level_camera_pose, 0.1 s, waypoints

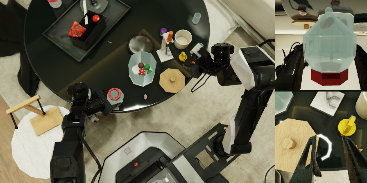R 222 902 404, -60 65 48, 66 5 75, 33. L -95 896 247, 65 58 49, -61 1 79, 66. Camera 992, 0 96 29, 100 0 0
R555725351440565548566505575033 L476724312565558549439501579066

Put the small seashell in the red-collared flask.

R537726334462569561587505548032 L476724312565558549439501580052
